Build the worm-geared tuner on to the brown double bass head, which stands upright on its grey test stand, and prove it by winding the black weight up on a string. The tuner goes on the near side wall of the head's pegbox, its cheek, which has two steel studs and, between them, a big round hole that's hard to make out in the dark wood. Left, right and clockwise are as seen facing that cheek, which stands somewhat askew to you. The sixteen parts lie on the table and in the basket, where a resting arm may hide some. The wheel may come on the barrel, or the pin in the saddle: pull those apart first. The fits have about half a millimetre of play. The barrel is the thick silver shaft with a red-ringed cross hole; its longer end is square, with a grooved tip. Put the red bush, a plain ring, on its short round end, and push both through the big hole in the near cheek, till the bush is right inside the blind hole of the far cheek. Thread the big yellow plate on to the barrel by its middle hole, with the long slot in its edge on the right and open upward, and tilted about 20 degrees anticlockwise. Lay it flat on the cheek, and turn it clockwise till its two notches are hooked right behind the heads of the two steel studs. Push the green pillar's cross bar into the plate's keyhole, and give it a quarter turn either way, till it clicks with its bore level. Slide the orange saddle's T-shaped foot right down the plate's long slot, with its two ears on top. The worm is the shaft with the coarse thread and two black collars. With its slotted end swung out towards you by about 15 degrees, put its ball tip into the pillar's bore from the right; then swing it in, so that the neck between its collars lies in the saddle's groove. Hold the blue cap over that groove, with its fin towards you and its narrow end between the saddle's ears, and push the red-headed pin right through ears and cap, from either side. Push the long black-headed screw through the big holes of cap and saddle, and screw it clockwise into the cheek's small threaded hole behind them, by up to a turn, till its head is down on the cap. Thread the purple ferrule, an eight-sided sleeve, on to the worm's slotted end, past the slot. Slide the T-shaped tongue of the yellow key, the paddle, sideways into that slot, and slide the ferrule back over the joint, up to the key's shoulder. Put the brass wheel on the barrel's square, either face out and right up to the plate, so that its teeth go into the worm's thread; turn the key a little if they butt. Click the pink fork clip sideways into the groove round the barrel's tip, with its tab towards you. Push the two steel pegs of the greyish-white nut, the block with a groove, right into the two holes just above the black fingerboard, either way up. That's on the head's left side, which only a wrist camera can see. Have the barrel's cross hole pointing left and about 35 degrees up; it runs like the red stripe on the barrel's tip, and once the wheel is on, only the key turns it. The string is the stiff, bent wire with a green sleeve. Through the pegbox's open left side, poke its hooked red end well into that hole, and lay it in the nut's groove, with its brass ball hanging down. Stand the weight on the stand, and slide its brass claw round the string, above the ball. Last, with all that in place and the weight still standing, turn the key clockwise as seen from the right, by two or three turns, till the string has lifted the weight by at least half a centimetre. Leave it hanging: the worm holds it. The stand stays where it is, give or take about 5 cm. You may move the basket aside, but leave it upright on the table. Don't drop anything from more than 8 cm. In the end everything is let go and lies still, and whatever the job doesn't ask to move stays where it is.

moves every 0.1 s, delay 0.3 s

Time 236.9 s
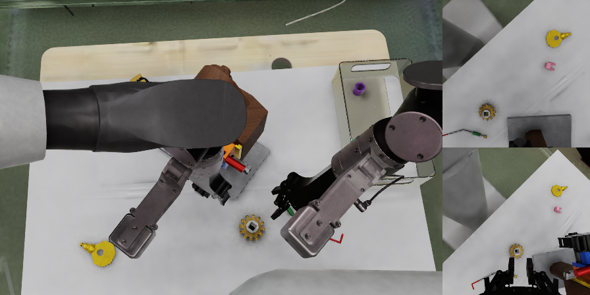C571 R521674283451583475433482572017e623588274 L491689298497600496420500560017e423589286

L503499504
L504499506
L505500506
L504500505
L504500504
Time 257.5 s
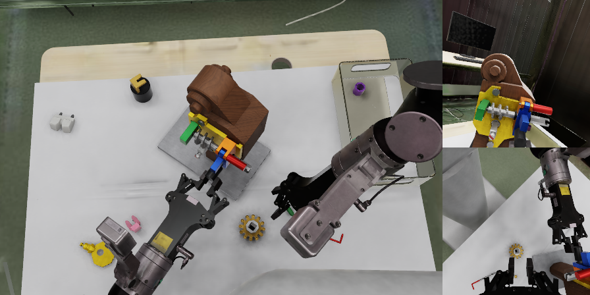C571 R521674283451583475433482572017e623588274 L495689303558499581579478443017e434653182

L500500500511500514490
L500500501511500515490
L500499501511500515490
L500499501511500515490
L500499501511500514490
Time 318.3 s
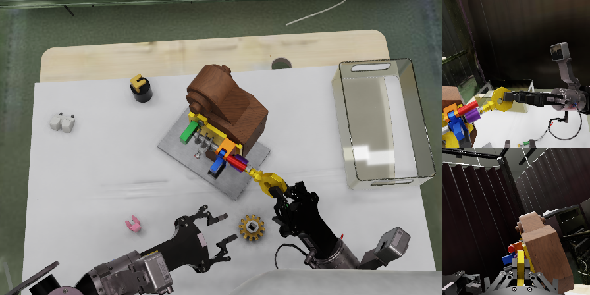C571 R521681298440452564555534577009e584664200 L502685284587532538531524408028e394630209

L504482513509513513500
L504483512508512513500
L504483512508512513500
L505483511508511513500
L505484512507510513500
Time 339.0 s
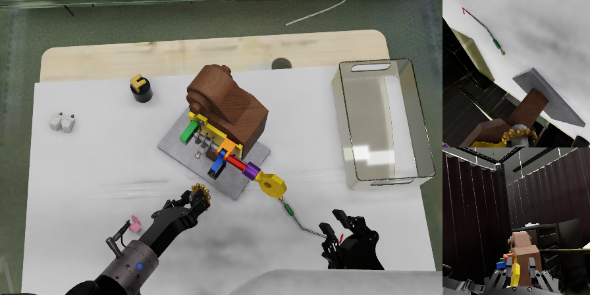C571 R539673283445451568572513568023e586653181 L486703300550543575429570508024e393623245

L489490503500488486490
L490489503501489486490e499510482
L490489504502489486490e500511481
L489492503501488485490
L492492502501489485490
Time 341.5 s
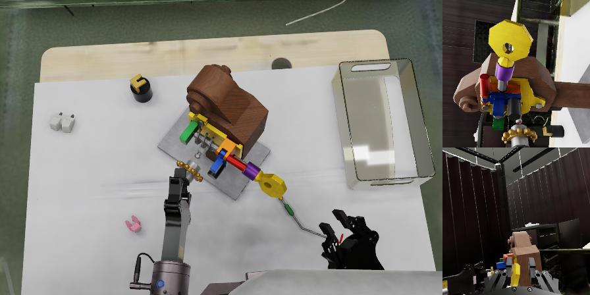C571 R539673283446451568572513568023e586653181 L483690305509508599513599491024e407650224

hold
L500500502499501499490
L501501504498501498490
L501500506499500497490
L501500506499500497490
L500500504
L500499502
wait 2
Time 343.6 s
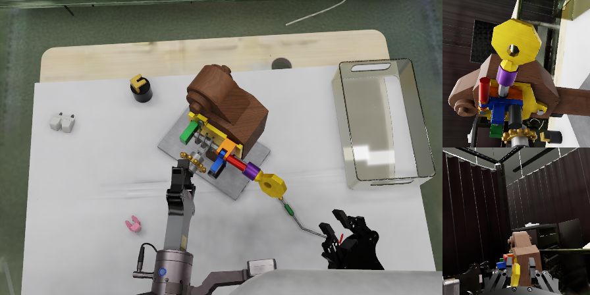C571 R539673283446451568572513568023e586653181 L484691309511510599517598489024e408651226

L501500502
L501500502
L501500502e501502495
L502500502e502502495
L501501502502500502490
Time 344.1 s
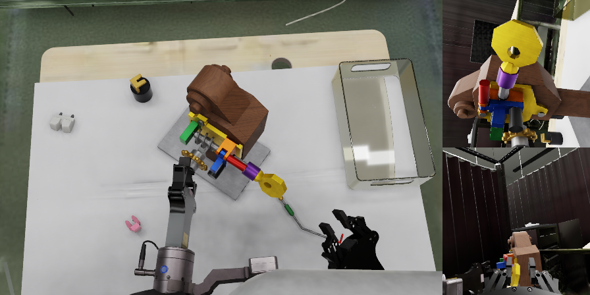C571 R539673283445451568572513568023e586653181 L485691310511510599517598489024e409651226

L502500502504501505490
L502500503504500506490
L502500503504500506490
L502499503505500506490
L502499503505500506490
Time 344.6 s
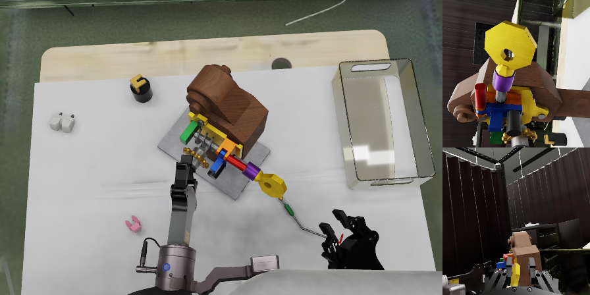C571 R539673283445451568572513568023e586653181 L485691311511507599511599492024e410653226

L502500503504500506490
L502500503504500506490e506505497
L502500503503500504490e505504495
L501501502
L501500502
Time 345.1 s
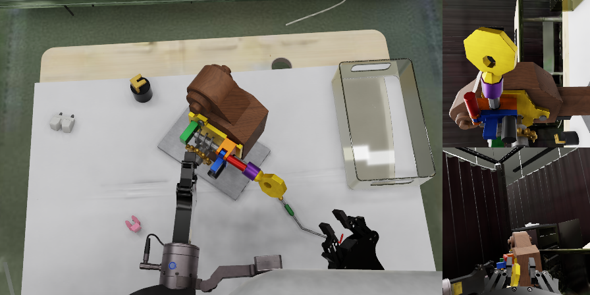C571 R539673283446451568572513568023e586653181 L487690313511500599500600500024e412654227

L501500502
L501500502
L501500502
L502500502e502502494
L502500502e503503493
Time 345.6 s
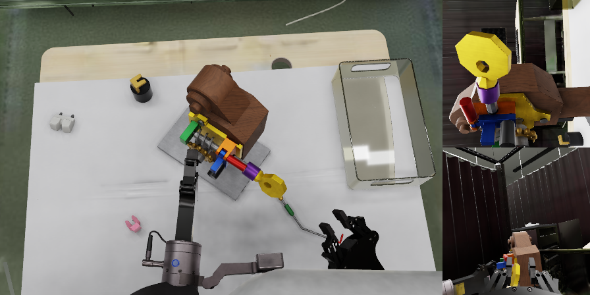C571 R539673283446451568572513568023e586653181 L487691314510499599499600501024e414656226

L501501502
L502500503
L502500503
L502500502
L501500502501500502490
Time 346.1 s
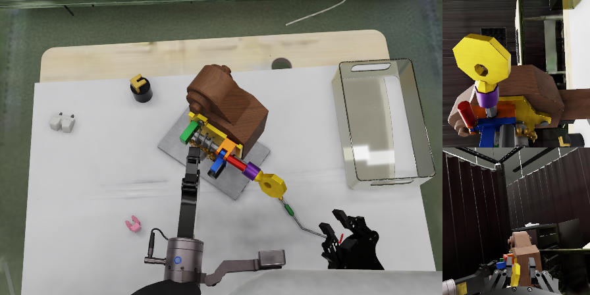C571 R539673283446451568572513568023e586653181 L488691315510499599499600501024e415656225

L501500502
L502500502501500502490e504503493
L502500502e505504491
L500501501
hold
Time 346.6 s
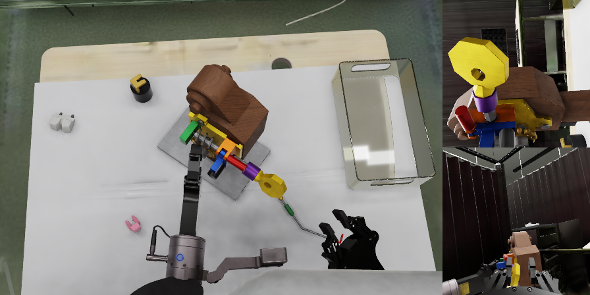C571 R539673283446451568572513568023e586653181 L489690316511498599497600502024e415657226

hold
L500500500
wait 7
L500500501500500500514
L500500501500500500506
hold
hold
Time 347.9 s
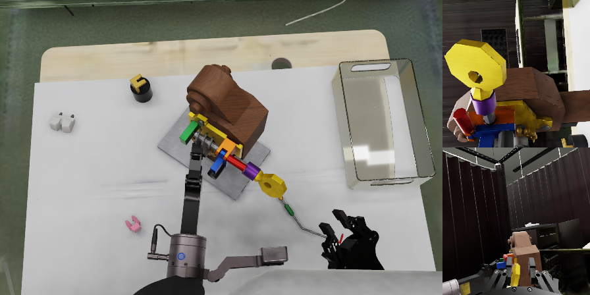C571 R539673283445451568572513568023e586653181 L489691316510498599497600502028e416658224

hold
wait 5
L499500488
L497500476
L494506474497506506500
L492509479495510512500
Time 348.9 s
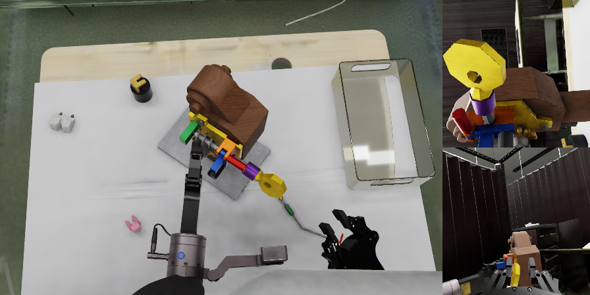C571 R539673283446451568572513568023e586653181 L489690314510497599497600503029e413655224

L489508488496512514500e471474505
L491506494496513513500e474473505
L489508496495511514500
L490506496496512514500
L491506496496513513500
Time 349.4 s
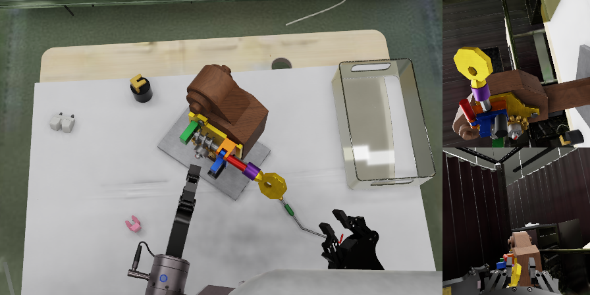C571 R539673283446451568572513568023e586653181 L486693306527507596480598499029e405647224

L490507497496512514500
L490506497496512514500
L490506497496512513500
L489506497497511513500
L490506497497511514500
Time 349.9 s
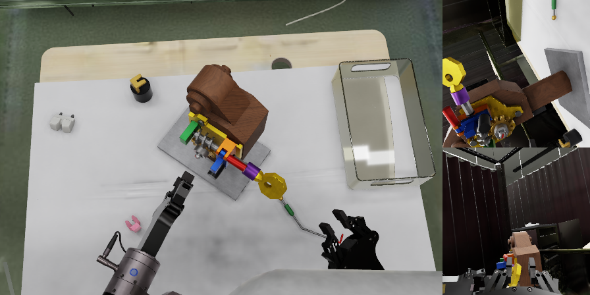C571 R539673283446451568572513568023e586653181 L483697304545523586456590499029e395633228

L490506497496512514500
L489506497496512513500
L488506497496512514500
L489506497496511514500
L489504499497511513500
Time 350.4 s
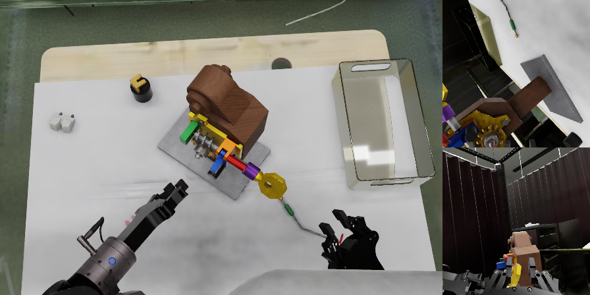C571 R539673283446451568572513568023e586653181 L479700302556541572436577505029e389620229

L490504499497512513500
L489505499497512514500
L490504499497511514500
L490504499497511513500
L490504499497512513500
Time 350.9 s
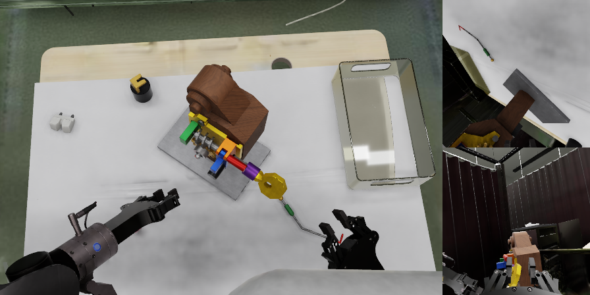C571 R539673283445451568572513568023e586653181 L474704299558560555422560517029e387612229

L489505499497512513500
L490505499497512513500
L490505499497511513500
L491505500497511513500
L490505500497512513500
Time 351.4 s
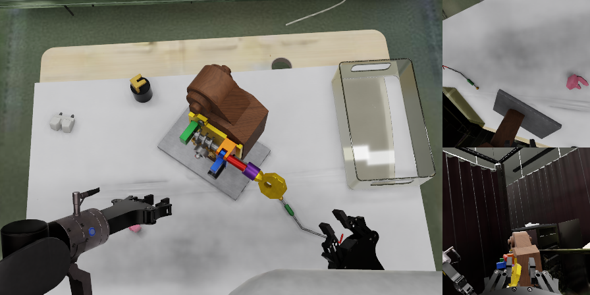C571 R539673283445451568572513568023e586653181 L469708296551579535415540533029e387611231

L491505500497512513500
L491505500497512514500
L492505500497512513500
L492505500498512513500
L491506499497512513500
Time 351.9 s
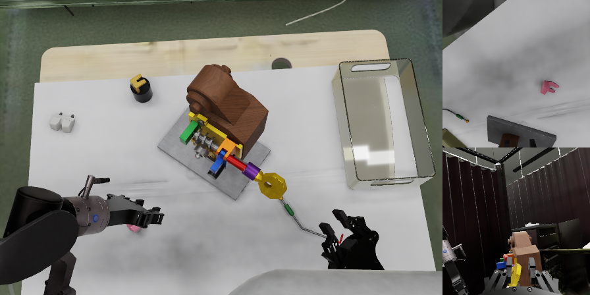C571 R539673283445451568572513568023e586653181 L465711294537591520416524549029e388614235

L492506498496512513500
L491506499497511513500
L492506499497512512500
L492507498497512513500
L495509499498508509500
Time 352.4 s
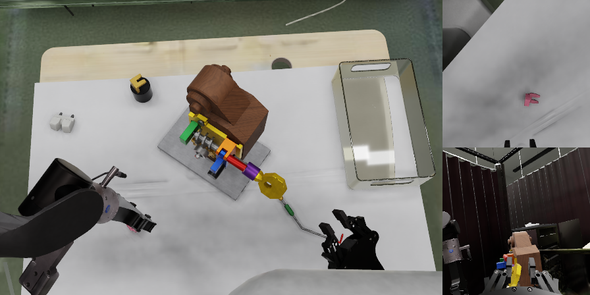C571 R539673283445451568572513568023e586653181 L460714293517598507425509566029e392619244

L498511499498505504500
L496511498499503503500e504496513
L497509499499502503500e504493514
L496507501500502503500
L497507501500502503500
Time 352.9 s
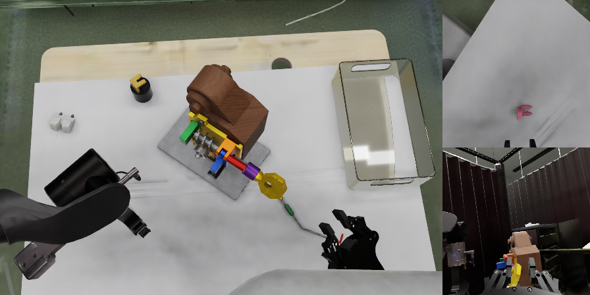C571 R539673283445451568572513568023e586653181 L458719291504600501435502576029e395622251

L497508499499502503500
L498508500e504493512
L499505500e502492510
L497501502
hold
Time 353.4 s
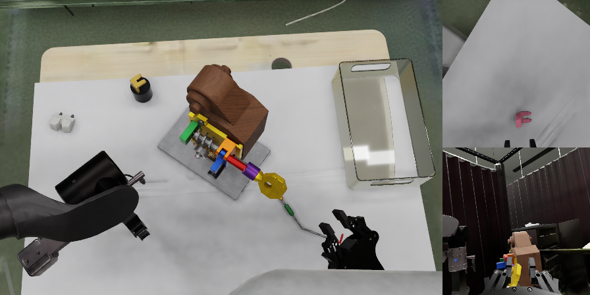C571 R539673283445451568572513568023e586653181 L458722291501600499437501578029e397621255

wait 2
L498510500
L498520499501500501500
L498516497
L499514497e505498509
L499515500e506497511
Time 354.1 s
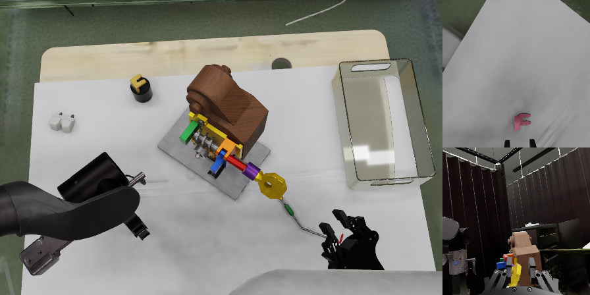C571 R539673283445451568572513568023e586653181 L457727292500600501437499578029e398620258

L498514500
L498509500
L499508499
L499509499
L500509499e505498508
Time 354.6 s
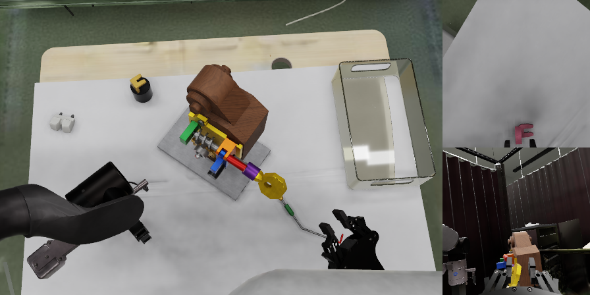C571 R539673283445451568572513568023e586653181 L456732292500600501437499578029e400621261

L500508499e505497509
L499507502
L499507501
L499506499
L499503498
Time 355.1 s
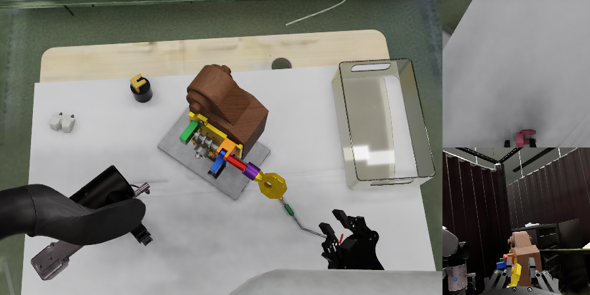C571 R539673283445451568572513568023e586653181 L456737292500600501437499578029e402621263

hold
L500501500500500500471
L500501500500500500471
L500501499500500500483
L500501499500500500491
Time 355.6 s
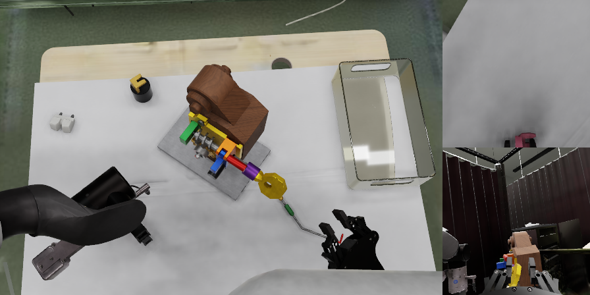C571 R539673283445451568572513568023e586653181 L456738292499600501437499578018e402621263

L500501499500500500491
L500501499500500500491
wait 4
L500488499500499499491
L501476499
L504472504501494493491
L508475506501489487491
L506480506500488485491
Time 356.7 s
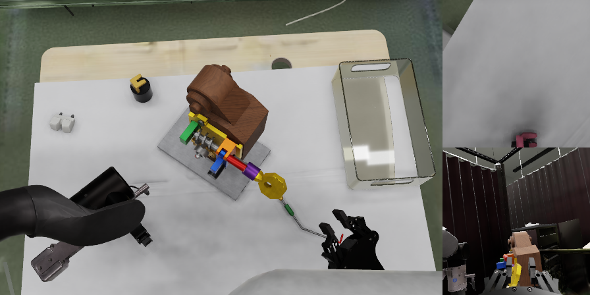C571 R539673283445451568572513568023e586653181 L457732291502600501435501576010e399619260

L507483506501488485491
L506485506501488486491
L506485504500488485491
L506486504500488485491
L505486504500488486491
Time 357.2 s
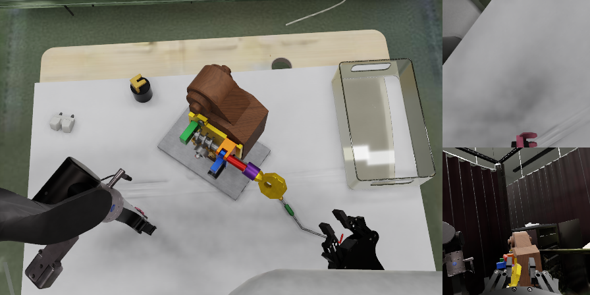C571 R539673283445451568572513568023e586653181 L462722294529596505423520561010e393613251

L506486504500488486491
L506486504500488485491
L506486503500488485491
L505487503500488486491
L505487504500488486491
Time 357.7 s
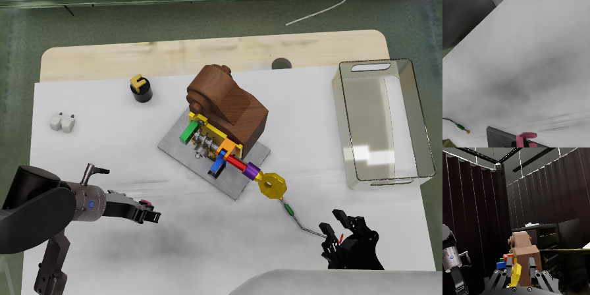C571 R539673283445451568572513568023e586653181 L466715296550585514420540546010e389610243

L506486504500488486491
L506487503500488486491
L506487503500489485491
L506487502499489485491
L505488503499488486491
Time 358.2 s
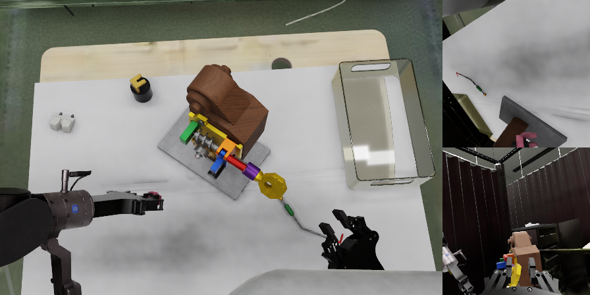C571 R539673283445451568572513568023e586653181 L469708300567569528426560529010e387609236

L505488502500488486491
L506488502500489486491
L507488501499489486491
L507487502499489485491
L509487501500489485491
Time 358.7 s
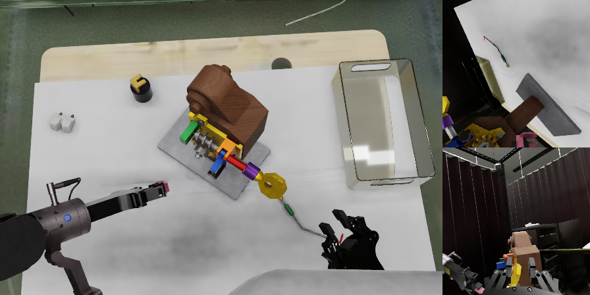C571 R539673283445451568572513568023e586653181 L473699303576547546442581514010e387609234

L508488501500489485491
L509488500499489485491
L509488501499489485491
L510487501500489485491
L510487502500489485491
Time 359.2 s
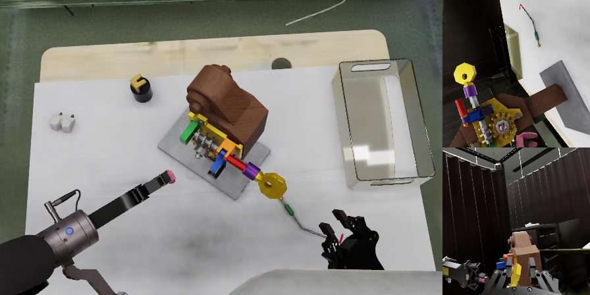C571 R539673283445451568572513568023e586653181 L476692305574527561462593505010e388612234

L510486502499489485491
L510486502500489485491
L511490501500493489491
L512495501499497494491
L510495503500497496491
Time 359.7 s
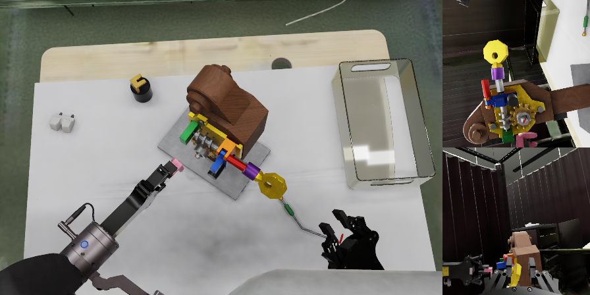C571 R539673283445451568572513568023e586653181 L480685307564507577489599500010e390619236

L509495502500497496491
L508496501500498496491
L507496502500498496491
L507496502500498497491
L506497502500499498491
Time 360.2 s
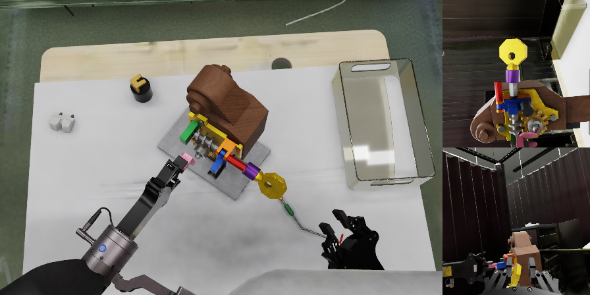C571 R539673283445451568572513568023e586653181 L484683308560502580497600500010e392624238

L504498501
Le501504496
Le500503496
hold
hold
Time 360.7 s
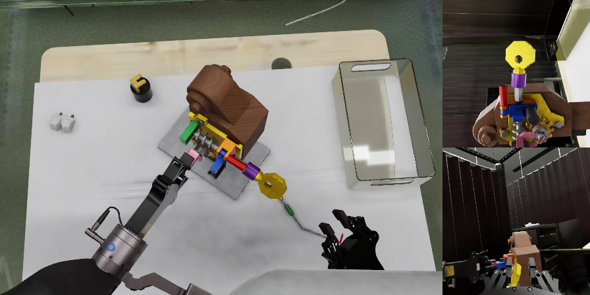C571 R539673283445451568572513568023e586653181 L486682309558500581500600500010e393626239

hold
L500500501
L501500503
L502500504501501500491
L502500505
L502500504
L502499503
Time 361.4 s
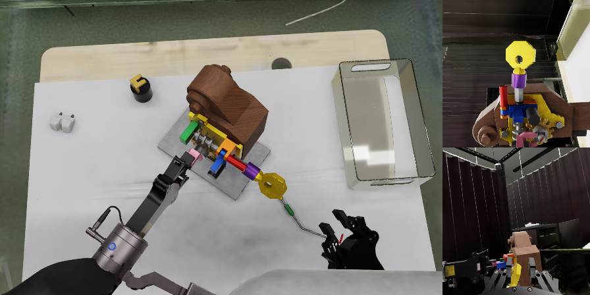C571 R539673283445451568572513568023e586653181 L487682310559500581500600500010e393627238

L502499503
L502499503
L502500503
L501500503
L501500502
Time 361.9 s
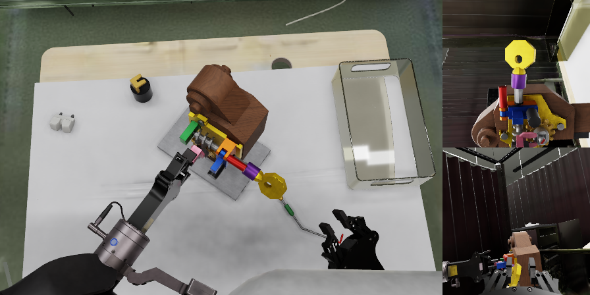C571 R539673283445451568572513568023e586653181 L487682311559500581500600500010e393627239

L502499502
L501499502
L501499502
L500500500
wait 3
L500502500
L500503499
L500503499
hold
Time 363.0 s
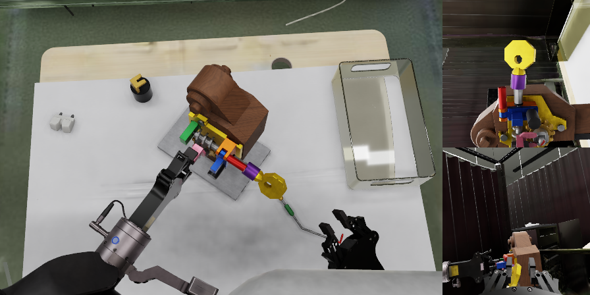C571 R539673283445451568572513568023e586653181 L488682312559500581500600500010e394628240

hold
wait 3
L499502500
L499502500
L500502499
L501502499
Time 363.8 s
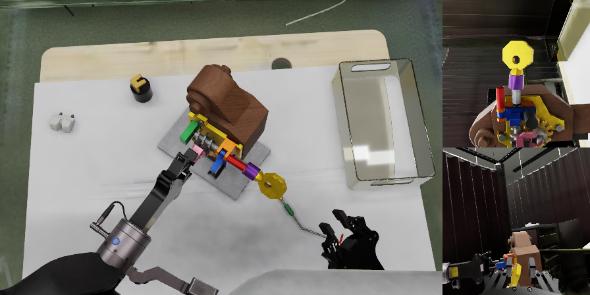C571 R539673283445451568572513568023e586653181 L487683312559500581500600501010e394628240

L500503500
L500503500
L500502500
L501502500
L500503500
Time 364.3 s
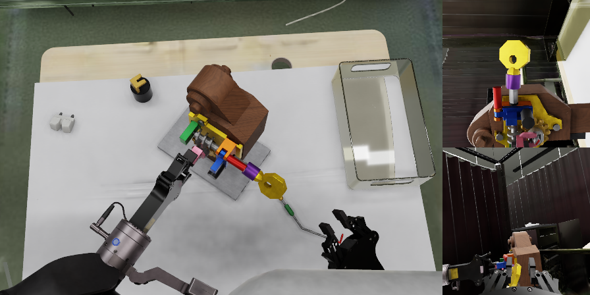C571 R539673283445451568572513568023e586653181 L487684311559500581500600500010e394629240

L500503499
L500502499
L500503500
L500503500
L501503499
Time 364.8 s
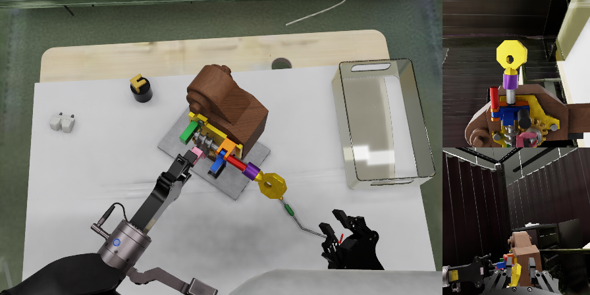C571 R539673283445451568572513568023e586653181 L487685311559499581500600501010e395630240

L501503499
L500503499
L500503499
L500503499
L501504500
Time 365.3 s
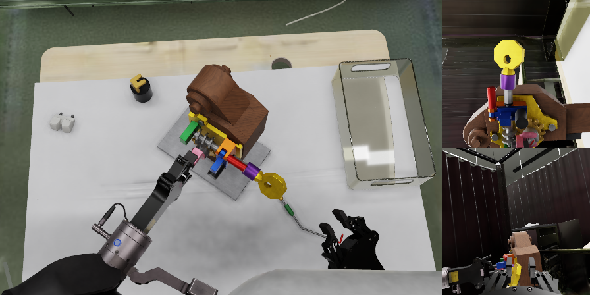C571 R539673283445451568572513568023e586653181 L487686312559499581500600501010e395630240

L501504500
L500502499
hold
hold
hold
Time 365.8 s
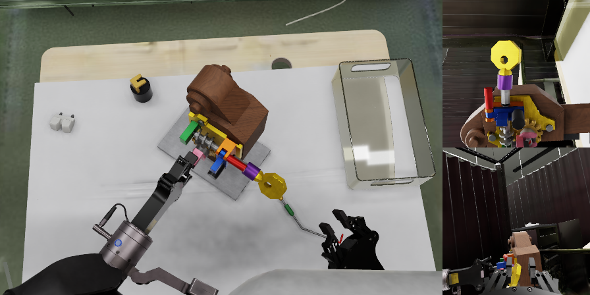C571 R539673283445451568572513568023e586653181 L487687312559499581500600501010e396631240

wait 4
L500501500499500500514
L500501500499500500508
L500501500499500500505
L501498501
L501497501
L501497501
L500497501
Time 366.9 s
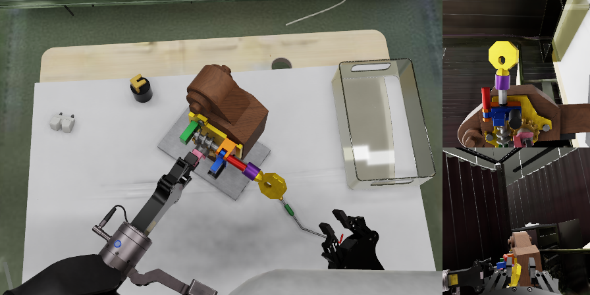C571 R539673283445451568572513568023e586653181 L487688311559500581500600499018e394629239

L500497502
L501497502
L501497502
L501497502
L501497502
L501497502
L501498501
L501498501
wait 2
L492499491
L484499482
L475507487498504508540
L471511498496507514540
L468509512497507517533
L472509516497508517514
L472508519498508516505
L471509520498508517500
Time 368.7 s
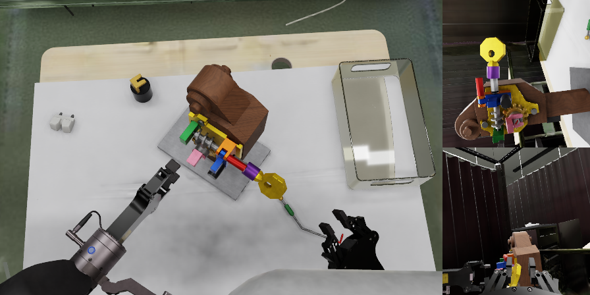C571 R539673283445451568572513568023e586653181 L476692308565515575484599495057e390621236

L471509520497507517500
L472508520497507517500
L472508520498508517500
L471508521498508517500
L471509520497507517500
